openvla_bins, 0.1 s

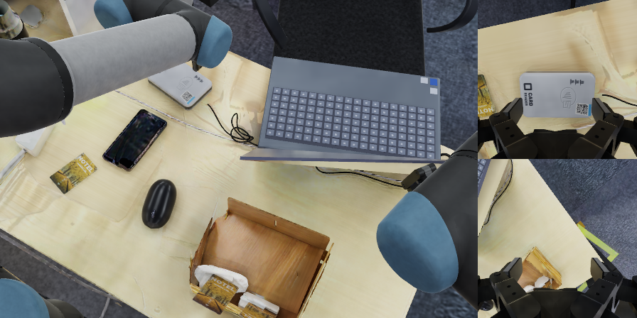R 255 107 712, 0 45 89, 39 82 -42, 85. L -122 -219 1125, 0 46 89, 77 57 -30, 85. Camera 984, 0 -47 -88

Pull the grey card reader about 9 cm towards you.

128 128 128 128 128 128 255 128 128 128 128 128 128 255
